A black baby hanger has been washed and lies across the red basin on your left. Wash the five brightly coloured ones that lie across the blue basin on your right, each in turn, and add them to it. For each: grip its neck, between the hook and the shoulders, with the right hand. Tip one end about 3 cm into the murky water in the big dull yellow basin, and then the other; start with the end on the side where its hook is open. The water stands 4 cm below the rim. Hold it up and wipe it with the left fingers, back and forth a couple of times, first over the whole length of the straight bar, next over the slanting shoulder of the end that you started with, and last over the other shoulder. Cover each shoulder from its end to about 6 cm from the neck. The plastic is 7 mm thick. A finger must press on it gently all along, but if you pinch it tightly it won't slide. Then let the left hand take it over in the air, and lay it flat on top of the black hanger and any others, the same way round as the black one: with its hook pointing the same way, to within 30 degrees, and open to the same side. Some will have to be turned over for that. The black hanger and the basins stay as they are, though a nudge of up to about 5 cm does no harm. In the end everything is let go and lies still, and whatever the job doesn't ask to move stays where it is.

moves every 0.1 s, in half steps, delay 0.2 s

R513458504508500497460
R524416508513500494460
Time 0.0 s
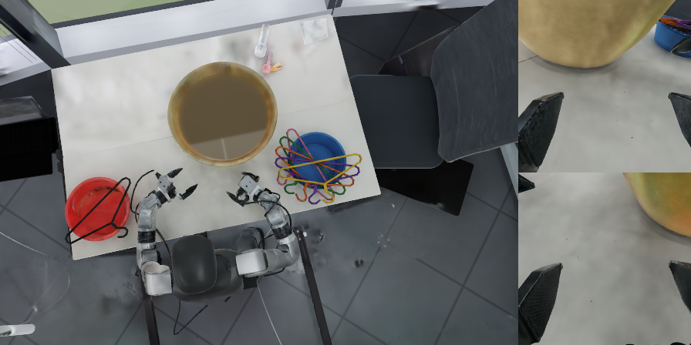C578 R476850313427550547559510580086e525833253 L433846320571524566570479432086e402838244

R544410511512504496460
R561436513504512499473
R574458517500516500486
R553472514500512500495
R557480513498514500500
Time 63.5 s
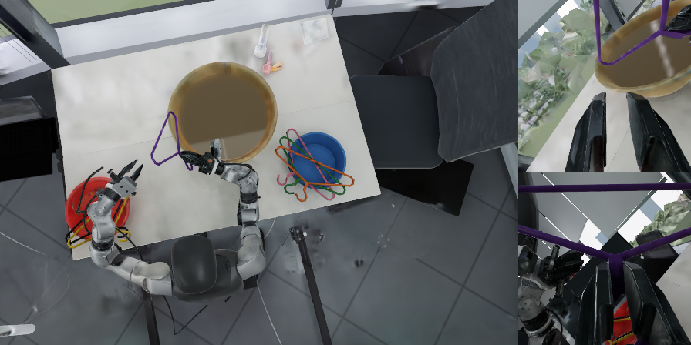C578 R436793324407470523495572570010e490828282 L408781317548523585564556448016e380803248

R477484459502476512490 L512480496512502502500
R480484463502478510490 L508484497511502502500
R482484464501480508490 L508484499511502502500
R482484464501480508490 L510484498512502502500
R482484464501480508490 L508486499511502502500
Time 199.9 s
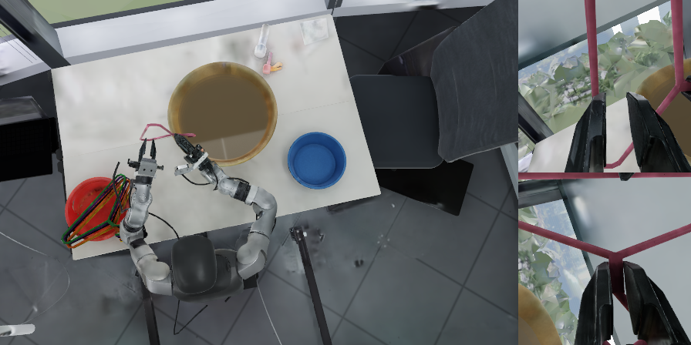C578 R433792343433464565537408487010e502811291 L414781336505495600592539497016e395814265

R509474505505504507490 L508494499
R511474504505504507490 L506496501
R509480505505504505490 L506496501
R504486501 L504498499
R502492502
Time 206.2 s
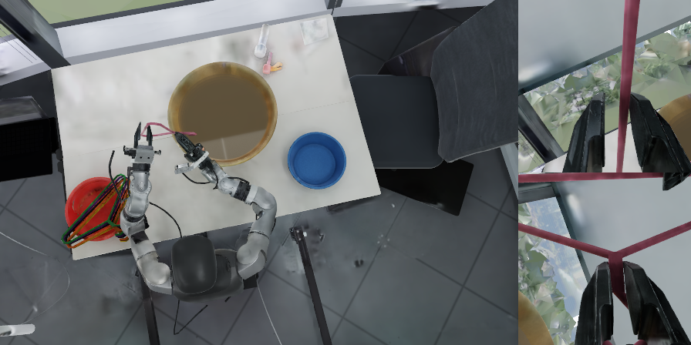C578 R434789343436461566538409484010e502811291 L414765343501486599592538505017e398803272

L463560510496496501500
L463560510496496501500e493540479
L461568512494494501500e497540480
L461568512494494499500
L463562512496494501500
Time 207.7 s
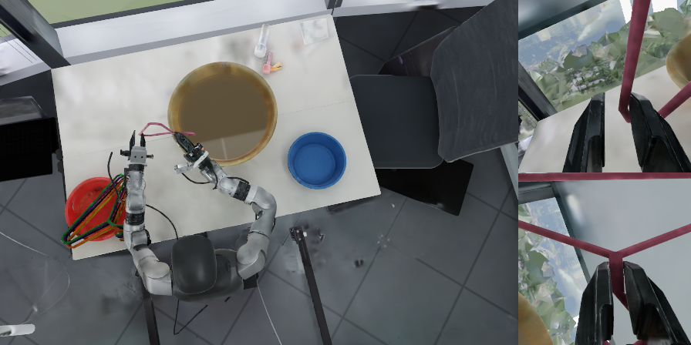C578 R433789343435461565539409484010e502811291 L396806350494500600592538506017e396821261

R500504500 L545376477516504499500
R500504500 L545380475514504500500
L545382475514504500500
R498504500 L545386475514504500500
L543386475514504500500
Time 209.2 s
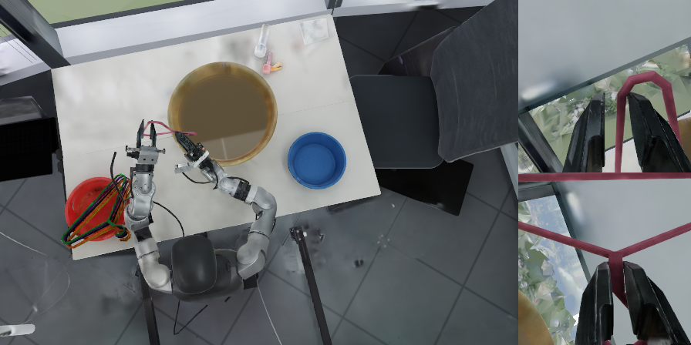C578 R434790344436461566538409484010e502811291 L422747338502478597592538507017e404793275

R497494496 L490552465500508510500
R499496496 L491564491499510516500
R499496496 L491568506501514520500
R500496498 L504568510501518522500
L500568510504516524500
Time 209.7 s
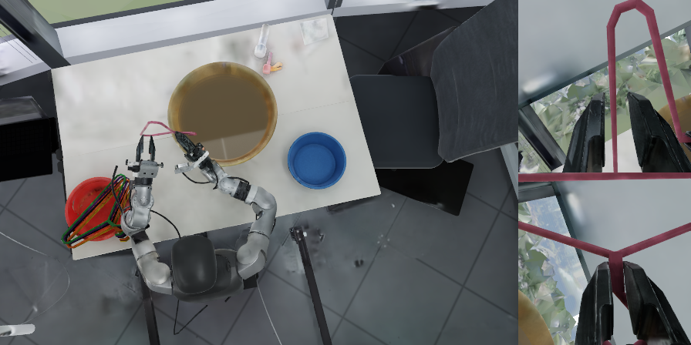C578 R434790344436461566538409484010e502811291 L419761332505480598590544504017e398804271

L496564511505514521500
L498566512503514522500
L498566514503514522500
L498564512503512520500
L499540508504508514500
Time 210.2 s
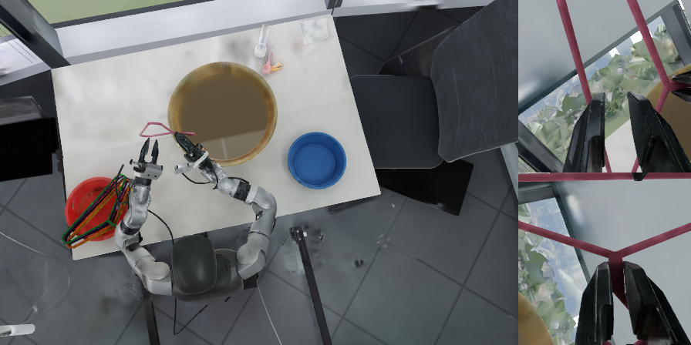C578 R434789343435461566539409484010e502811291 L418778335519483597582557494017e391814261

L503532506504508512500
L503532506502506510500
L501536506500504510500
L501528506501504508500
L501522504501504506500
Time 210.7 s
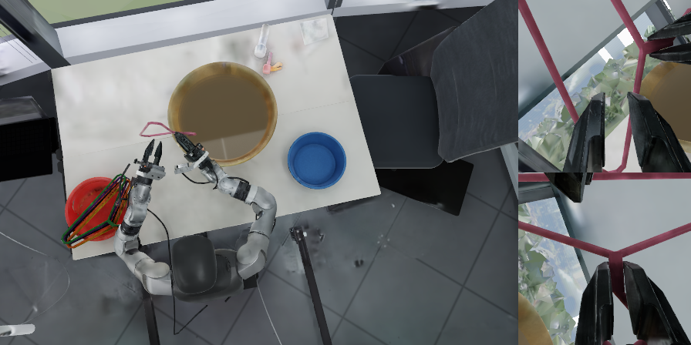C578 R434789343435461566539409484010e502811291 L418789337527484595576565490017e389818256

L501520504501502506500
L503518504
L503518504499502504500
L500516502
L498514502500502502500
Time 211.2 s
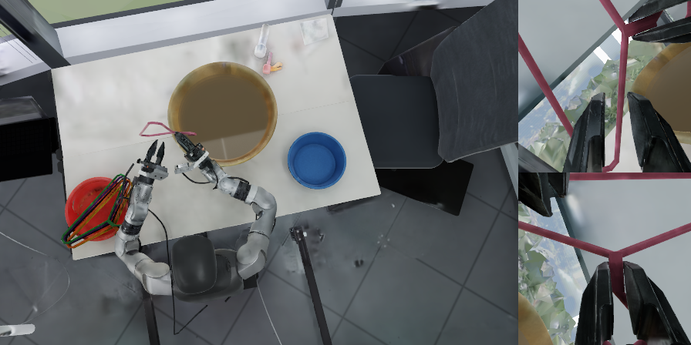C578 R434789343436461566539409484010e502811291 L419794338529485594572568488017e389820255

L498510502
L498504500
hold
hold
hold
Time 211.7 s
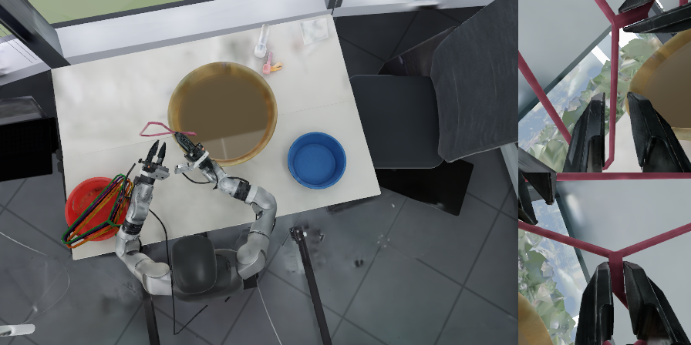C578 R434789343436461566539409484010e502811291 L420796338531485594571569488017e390820255

hold
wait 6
L509494529
L519488556500504500500
L523488569
L507496545
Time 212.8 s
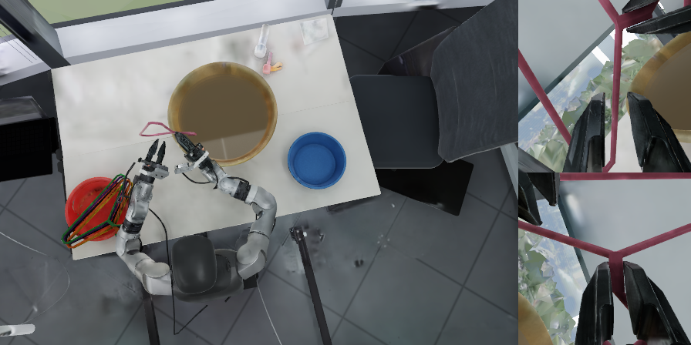C578 R434789343436461566539409484010e502811291 L420795340531484594572569488017e390820256

L494496523
L471514511498496502500
L452534514498490502500
L457528511500490500500
L453532511500490500500
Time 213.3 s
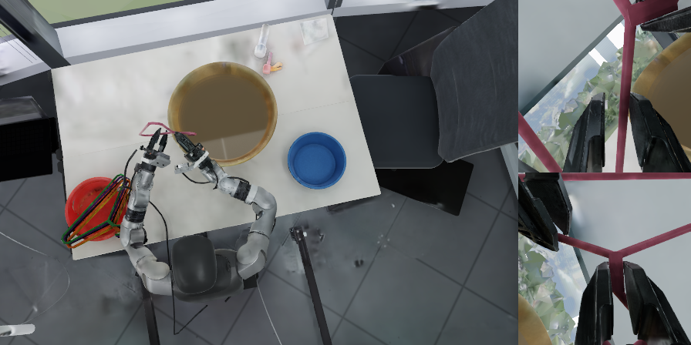C578 R434789343435461565539409484010e502811291 L420795348532486594571569486017e394817263

L447538510500488500500
L433552515500484500500
L433554515500484500500
L433554515500486500500
L453536510500490500500
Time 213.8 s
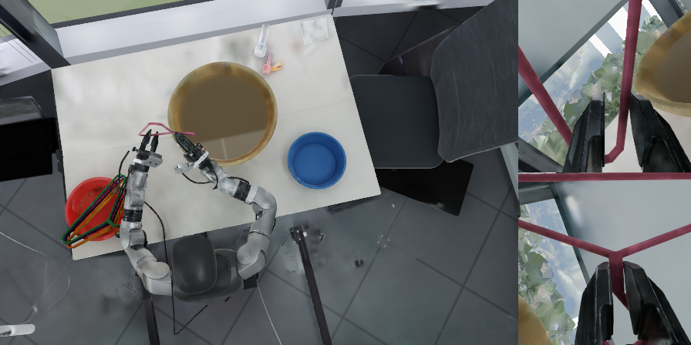C578 R433789343435460565539409484010e502811291 L409806350525488596572569490017e394819261

L498492500502498502500
L532454495502504502500
L565422488504510501500
L592402481506518499500
R498504500 L592404481508518497500
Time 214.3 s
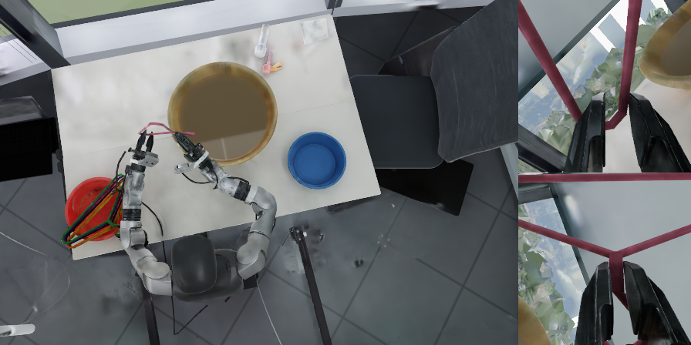C578 R434789343436460565539410483010e502811291 L406808351523489597571569491017e394819261

R498504500 L584410483508518499500
R498504500 L531462493506506499500
L488506502504498499500
L472520504504494497500
L455534511500490498500
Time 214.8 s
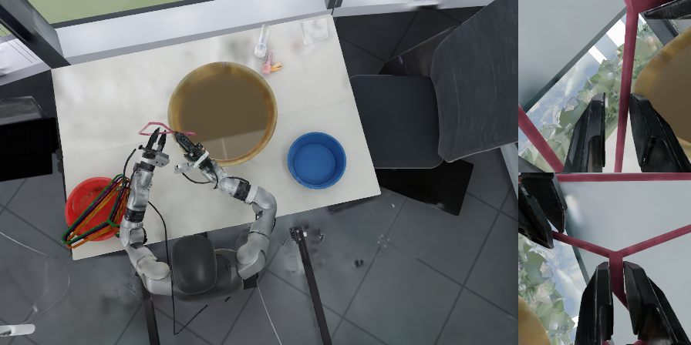C578 R434789343435461565539409484010e502811291 L420795348532487594571569486017e394817263

L443542513498486500500
L435550514500484500500
L451536512500488500500
L451536512500488500500
L445542513500488500500
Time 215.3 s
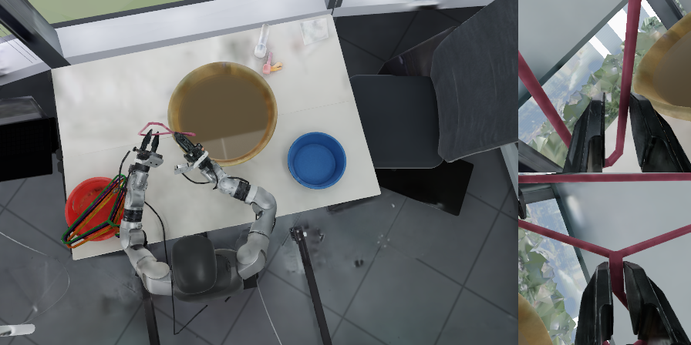C578 R433789343435461565539409484010e502811291 L410804350526488596572569489017e394819261

L453536510500488500500
L494496501502498500500
L532456495504504499500
L563426488504510499500
L590404482508518499500
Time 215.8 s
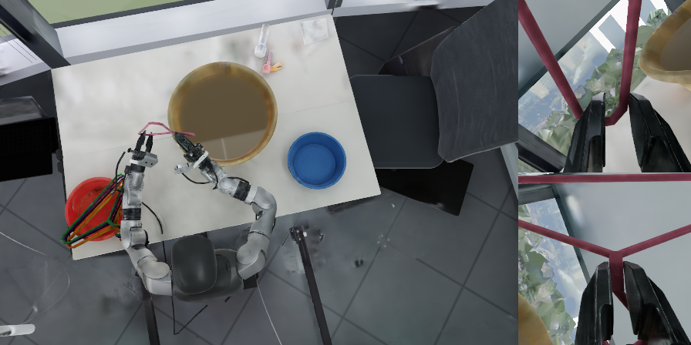C578 R433789343435460565539409484010e502811291 L404810351522489597572569492017e394820261

L588406482506518499500
L582412483508516499500
L554452485506510499500
L534486484504504499500
L511504466500498486500
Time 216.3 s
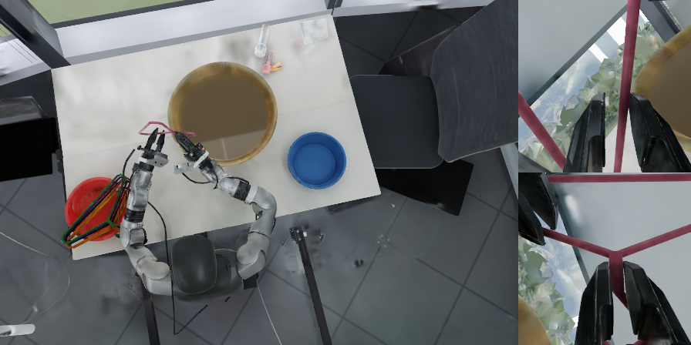C578 R434789343436460565539409484010e502811291 L419796348531487594571569486017e394818262

L495512446491496471500
R500496498 L482470452488494463500
R500496498 L477422467490492461500e501492508
R500496498 L485410480488492461500e513478532
R500496498 L491418483486492460500
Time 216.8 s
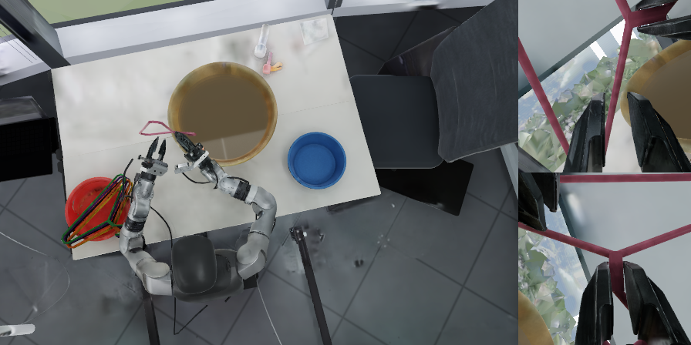C578 R434789344436461566538409484010e502811291 L419793340526486595581557486017e393821259

L520436485484492462500
L544450487482492462500
L565468490483492466500
L571476491481492469500
L556488493485492480500
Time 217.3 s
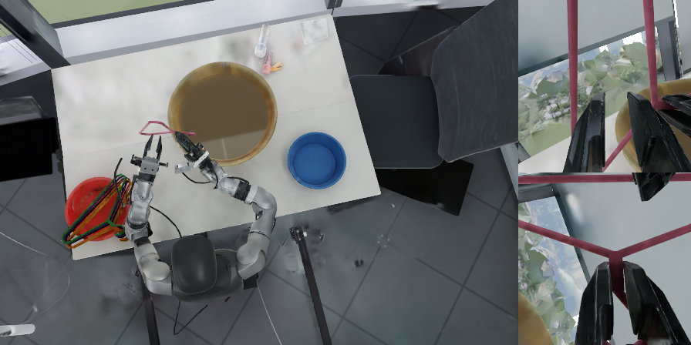C578 R434789344436461566538409484010e502811291 L422775337516488598595529488017e400815268

L533498527484494478500
L509502559486490474500
L506502554489494480500
L492502528495496493500
L485500508
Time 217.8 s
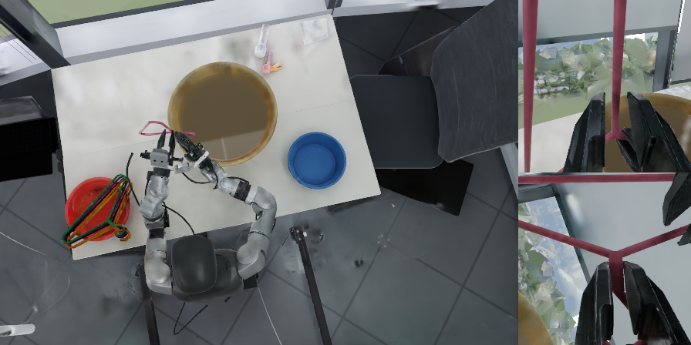C578 R434789343436461566538409484010e502811291 L430772342510495599599506490017e414810277

L493464497505500503500
L494436491506498501500
L495400483508496501500
R505504505 L497386480508498501500
R503506506 L497396482506496501500
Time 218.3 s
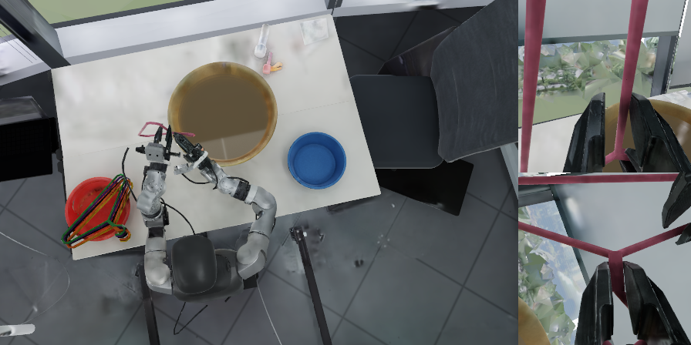C578 R433788343435460564539409484010e502811291 L429765343510494599599503490017e415804278

R503508504 L497406484508496501500
R503506504 L498480498501496504500e489478496
L496542511495496505500e484528499
L500552510497496505500
R502488498 L504560512495496507500
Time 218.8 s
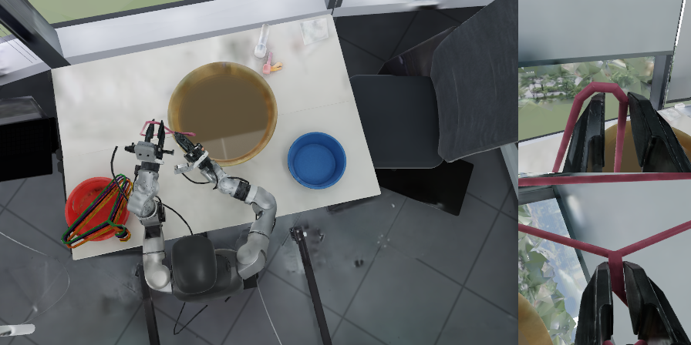C578 R433790343435462566538409485010e502811291 L428748340510489599599502490017e415791279

R501486496 L504572514493496507500
R500488498 L505588517491496506500
R500490498 L504564512493496505500
R500492498 L502560512495496505500
R500496500 L502570514493496507500
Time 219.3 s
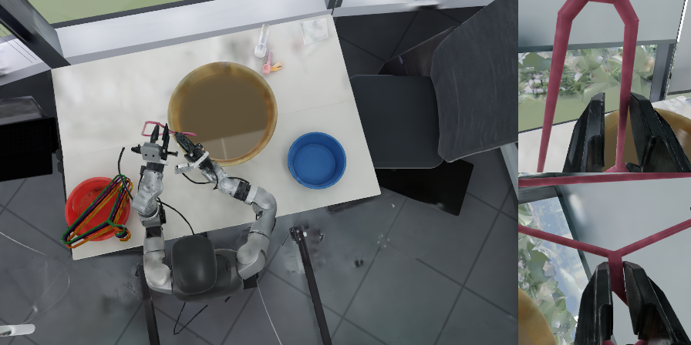C578 R433790343435462566538409485011e502811291 L428763342510493599599502490017e413802278

L500564512493496507500
L500500500499496506500
L501446492503494506500
R500504500 L499404484507496503500
R498518502495500497490 L493380479510496500500
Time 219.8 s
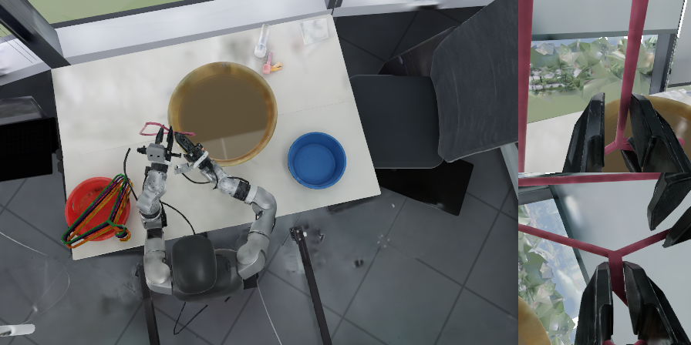C578 R434788343436459565540410483010e502811291 L429770343511496599599503489018e413807277

R498518502495500497490 L493386481508496501500
R498514502 L496402485506496501500
R498508502 L494476499500496502500
R500504502 L494540511494494503500
L496550511496494503500
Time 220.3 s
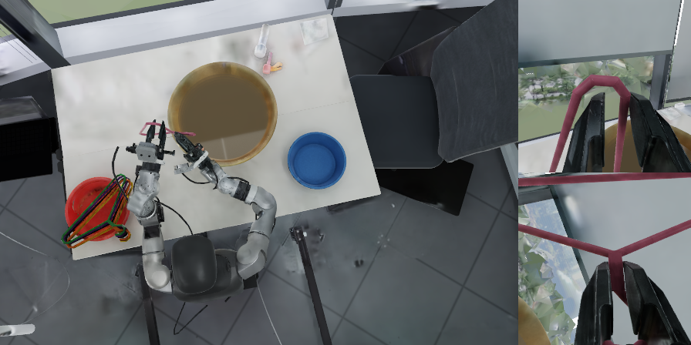C578 R433789343435460565539409484010e502811291 L429747339511489599599503489017e414791279

R502488498 L504558510495496505500e488540498
R502488498 L502568512493496505500e483548495
R502488498 L504586515491498507500
R500490498 L504560512495496507500
R500490498 L504558512495496507500
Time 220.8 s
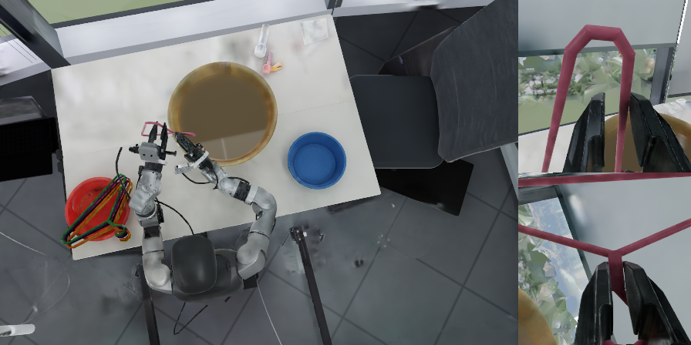C578 R433791343435462566538409485011e502811291 L428759341510492599599502490017e412799278

R500492500 L502570514493496505500
R500498500 L500562512493496505500
L512520500505498505500
L523488492515498504500
L521476491525502502500
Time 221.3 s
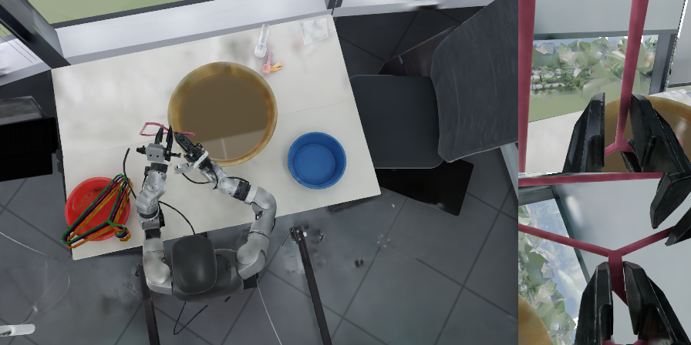C578 R433789343435460565539410484010e502811291 L428771343511495599599502489018e411808276

R498508500 L518466489533508501500
R496510501 L514458488538510500500
R496510501 L514452486542510499500
R498508498 L514452486540510500500
R498506498 L514454488540510500500
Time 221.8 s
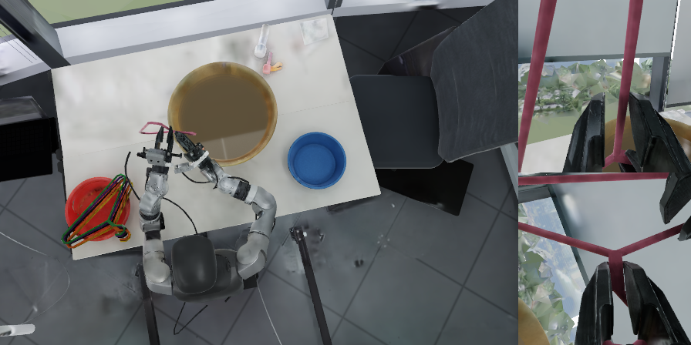C578 R434788343436459565540410483010e502811291 L429767342512476596599502488017e410813275

R498506498 L513458490538510500500
R498504498 L515462490538512500500
L516462487538512500500
L514462488538512498500
L515476492526508500500
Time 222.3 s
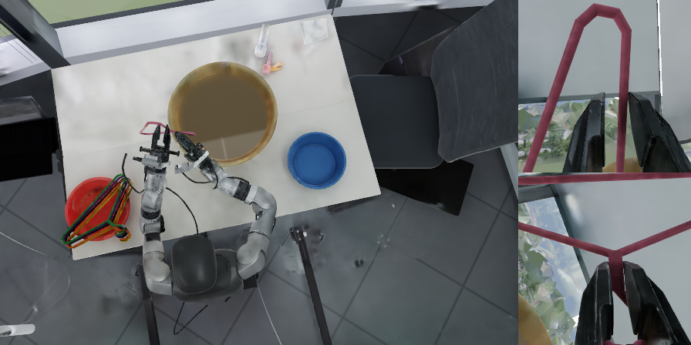C578 R434789344436461566539409484010e502811291 L429757339517449584598503482017e409816273

L516490497512504502500
L516494497
L516498497
L518498497
L518498497
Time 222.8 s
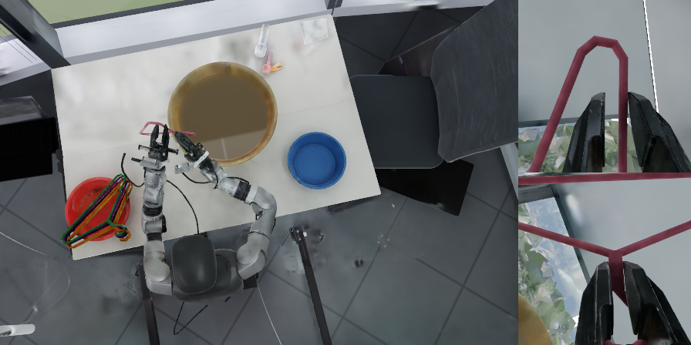C578 R434789343436461566539409484010e502811291 L429754338519438576598505479017e410817273

L516498497
L510496498
L506496499
hold
hold
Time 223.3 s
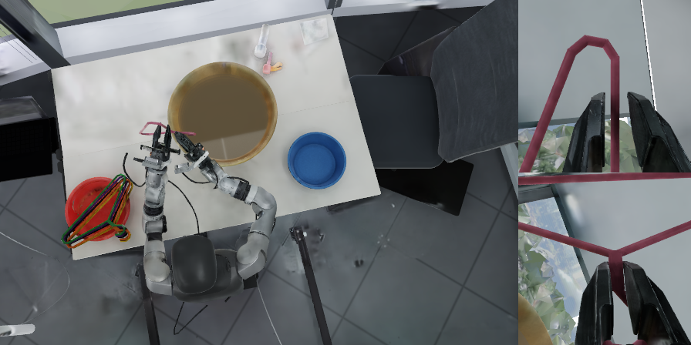C578 R434789343436461566539409484010e502811291 L431754338521438575597506478017e411816273

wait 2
L496500501500500498500
L494502501497502496500
L494502501497502496482
L494502501497500496482
L498500500500502498494
L498500500500502498494
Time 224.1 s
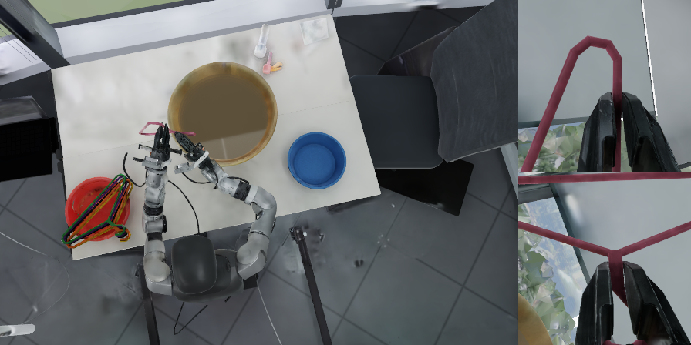C578 R434789343436460566539409484010e502811291 L431754338520438576598505479007e411816273

L498500500500502498494
R500500500500500500518
R500500500500500500518
R500500500500500500513
hold
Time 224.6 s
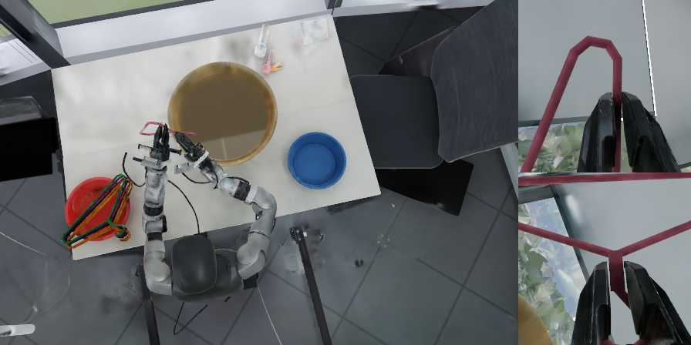C578 R434789343436460565539409484019e502811291 L430754338520438576597504478007e411816273

hold
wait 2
R518512483
R537522464
R553518453 L482522515485500506494
R555506453 L464542530472502515494
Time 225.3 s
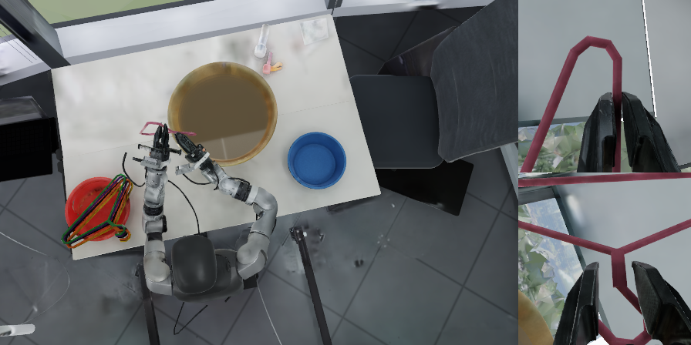C578 R435791342435461566539409485026e504812290 L430754338520438576597504478007e410816273

R537496468 L468536527476504512494
R538482472 L468542525471506511494
R551476476 L464550526465506512494
R567472477 L451560526458506515494
R562468472 L455566523456508515494
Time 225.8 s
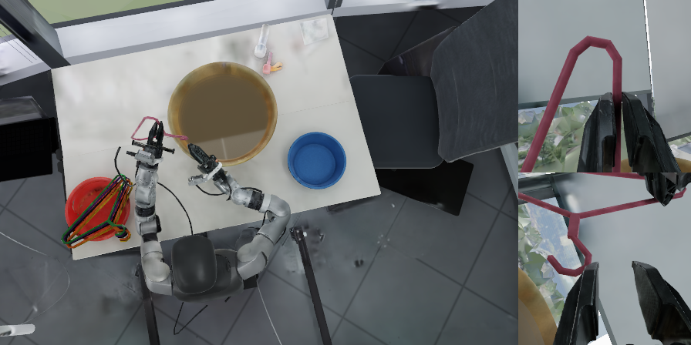C578 R446792334436460566539409484026e515813285 L424761343526453584596508475007e405814272

R540476482 L454562513456508513494
R517490491 L454560505457508513494
L453562497457508511494
R502504502 L454564493457506511494
R503506504 L457566487455506509494
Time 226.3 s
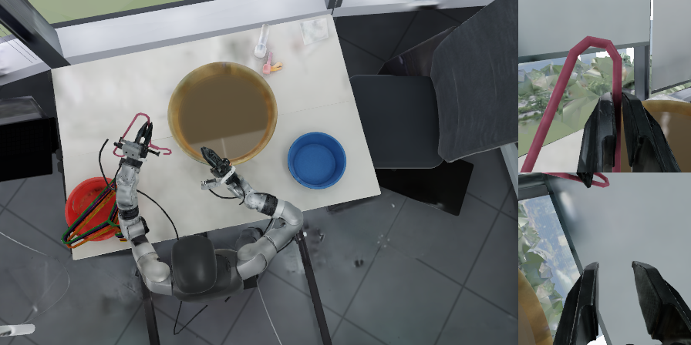C578 R455787331436459565540410483026e524810279 L414775347534486593594510467007e396809268

R505506503 L460568480455506509494
R503504504 L455568475455504507494
R503502504 L457568468455504507494
L474542478470502505494
L472542474470500505494
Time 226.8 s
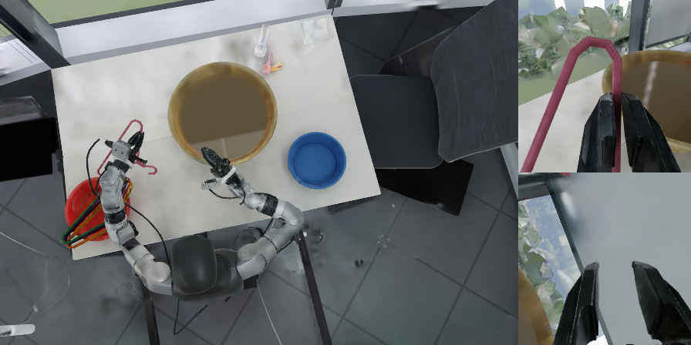C578 R456788331436460565540410484026e524810279 L404790344537520591592505461007e390804264

L471550468466502503494
L471538472472500502494
L471544470470498503494
L466548463466498505494
L465538469472496504494
